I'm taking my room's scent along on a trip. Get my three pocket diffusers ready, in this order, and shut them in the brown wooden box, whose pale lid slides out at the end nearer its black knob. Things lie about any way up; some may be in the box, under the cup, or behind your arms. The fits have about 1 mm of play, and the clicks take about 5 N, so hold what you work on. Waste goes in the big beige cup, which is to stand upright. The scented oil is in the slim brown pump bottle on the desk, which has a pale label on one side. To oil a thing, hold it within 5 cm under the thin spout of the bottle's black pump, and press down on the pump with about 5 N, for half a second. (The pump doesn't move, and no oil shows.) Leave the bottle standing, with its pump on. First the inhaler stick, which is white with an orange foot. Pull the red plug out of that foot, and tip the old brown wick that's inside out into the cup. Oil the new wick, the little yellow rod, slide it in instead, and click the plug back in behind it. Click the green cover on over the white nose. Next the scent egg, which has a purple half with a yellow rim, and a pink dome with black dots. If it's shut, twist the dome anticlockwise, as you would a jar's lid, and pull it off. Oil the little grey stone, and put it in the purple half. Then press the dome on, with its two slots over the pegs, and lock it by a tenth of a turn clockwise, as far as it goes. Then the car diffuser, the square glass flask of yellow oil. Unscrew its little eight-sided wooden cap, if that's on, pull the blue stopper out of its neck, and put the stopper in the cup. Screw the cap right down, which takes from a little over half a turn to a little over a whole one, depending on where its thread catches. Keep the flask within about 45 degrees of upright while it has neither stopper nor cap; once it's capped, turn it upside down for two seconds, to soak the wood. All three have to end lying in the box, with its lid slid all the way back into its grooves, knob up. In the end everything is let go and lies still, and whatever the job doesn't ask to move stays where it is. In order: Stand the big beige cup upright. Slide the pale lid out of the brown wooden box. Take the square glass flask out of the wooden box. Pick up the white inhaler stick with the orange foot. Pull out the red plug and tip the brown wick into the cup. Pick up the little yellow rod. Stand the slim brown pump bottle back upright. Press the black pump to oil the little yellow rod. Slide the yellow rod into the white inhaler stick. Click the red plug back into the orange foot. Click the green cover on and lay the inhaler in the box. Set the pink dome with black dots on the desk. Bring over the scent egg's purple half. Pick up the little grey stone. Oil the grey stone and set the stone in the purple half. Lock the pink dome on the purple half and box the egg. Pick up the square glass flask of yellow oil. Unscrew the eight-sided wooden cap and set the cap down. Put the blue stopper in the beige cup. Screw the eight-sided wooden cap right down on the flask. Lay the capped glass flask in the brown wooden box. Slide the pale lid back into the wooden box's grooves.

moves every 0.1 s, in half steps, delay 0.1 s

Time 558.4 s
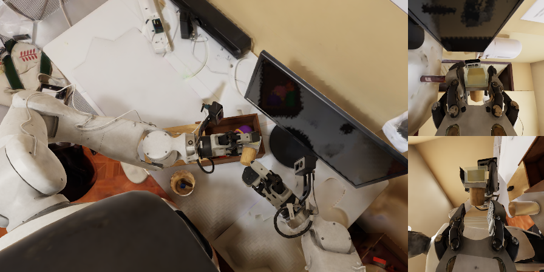C574 R518699292431496573487599493053e557652184 L528700307599493507492401512047e390683318

R490500510
R488500511
R486500511
R488500511
R491500505
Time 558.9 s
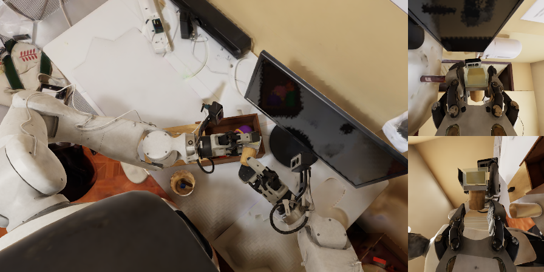C574 R515699294431496573487599493053e556653186 L528700307599493507492401512047e390683318

R494500503500500500460
R499500501500500500460
R497500500500500500460
R497500500500500500466
R497500500500500500466
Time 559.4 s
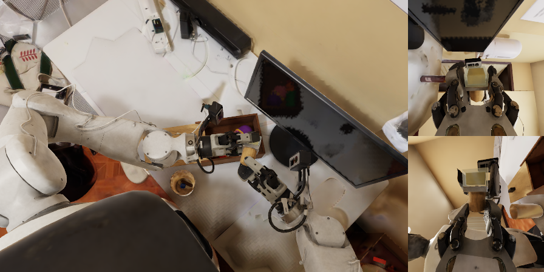C574 R515699295432496573487599493035e556653187 L528700307599493507492401512047e390683318

R497500500500500500466
hold
hold
hold
hold
L500500500500500500518
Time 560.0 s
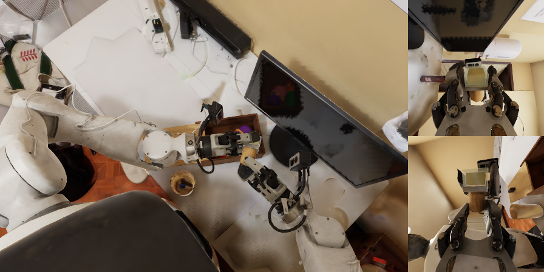C574 R515699295432496573487599493035e556653186 L528700307599493507492401512047e390683318

L500500500500500500518
L499500499500500500516
hold
hold
hold
